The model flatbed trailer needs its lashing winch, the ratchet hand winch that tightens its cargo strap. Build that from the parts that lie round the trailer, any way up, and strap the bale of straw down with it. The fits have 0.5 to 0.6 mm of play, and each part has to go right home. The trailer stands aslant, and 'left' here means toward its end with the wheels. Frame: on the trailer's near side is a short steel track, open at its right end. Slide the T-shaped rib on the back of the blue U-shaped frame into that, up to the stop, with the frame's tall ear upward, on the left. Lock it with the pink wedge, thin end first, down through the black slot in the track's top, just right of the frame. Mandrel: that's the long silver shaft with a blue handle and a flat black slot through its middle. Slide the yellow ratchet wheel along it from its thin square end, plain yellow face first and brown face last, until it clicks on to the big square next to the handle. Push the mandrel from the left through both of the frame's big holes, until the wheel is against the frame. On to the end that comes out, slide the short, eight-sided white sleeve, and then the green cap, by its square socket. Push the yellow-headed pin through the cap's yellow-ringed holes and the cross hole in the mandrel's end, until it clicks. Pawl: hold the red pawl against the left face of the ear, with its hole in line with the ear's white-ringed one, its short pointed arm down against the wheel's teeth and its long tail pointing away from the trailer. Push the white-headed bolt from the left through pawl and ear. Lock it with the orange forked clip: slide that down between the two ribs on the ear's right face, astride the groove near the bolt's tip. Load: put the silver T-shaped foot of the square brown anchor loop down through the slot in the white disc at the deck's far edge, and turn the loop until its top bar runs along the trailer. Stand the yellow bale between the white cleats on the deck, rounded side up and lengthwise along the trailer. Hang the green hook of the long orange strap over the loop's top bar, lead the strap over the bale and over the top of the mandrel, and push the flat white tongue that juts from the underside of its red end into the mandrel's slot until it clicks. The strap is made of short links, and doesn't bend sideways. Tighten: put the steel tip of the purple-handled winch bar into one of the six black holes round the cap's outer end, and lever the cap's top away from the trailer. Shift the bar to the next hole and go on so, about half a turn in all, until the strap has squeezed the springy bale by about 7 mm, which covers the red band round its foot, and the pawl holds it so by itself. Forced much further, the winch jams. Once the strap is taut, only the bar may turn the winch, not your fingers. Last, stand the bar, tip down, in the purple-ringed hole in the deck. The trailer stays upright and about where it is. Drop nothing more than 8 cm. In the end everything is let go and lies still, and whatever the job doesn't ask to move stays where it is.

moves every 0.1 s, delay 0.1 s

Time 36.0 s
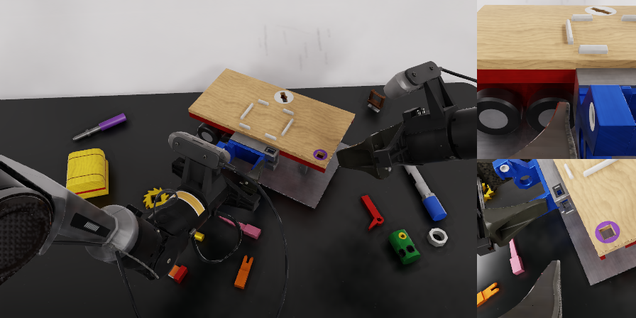C551 R541609342437566540572531562079 L499627354550526582585499448076

L502496500
L502496500
L502496500
R502499498501500502500 L502495497
R505498497502500504500 L501495493
R511496493503499508500 L497492486
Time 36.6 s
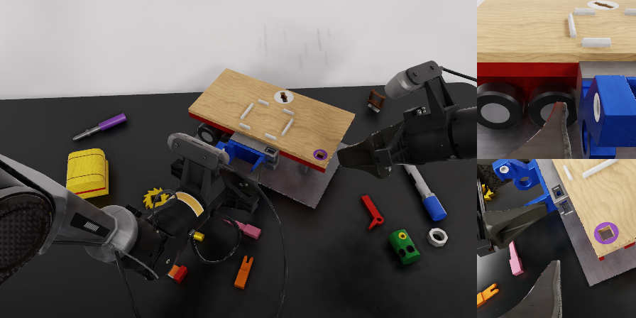C551 R541609342436565541572532562079 L498628353550527582586499448076

R515495489504498512500 L493488481
R517491488506498515500 L490483477503501499500
R517489488508498516500 L489480474503502499500
R513490490507498513500 L491479472503504503500
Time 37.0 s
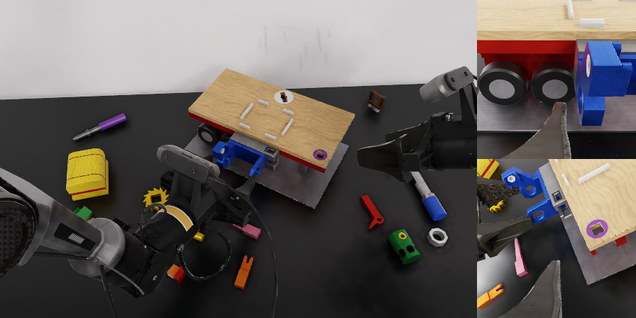C551 R548606340428553544567537564079 L494627346550529582586499448076

R509493491505498510500 L495478471502506506500
R503497494503498506500 L502478472501509511500
R500500495501499503500 L508481471500512515500
R498501496 L511485472500514518500
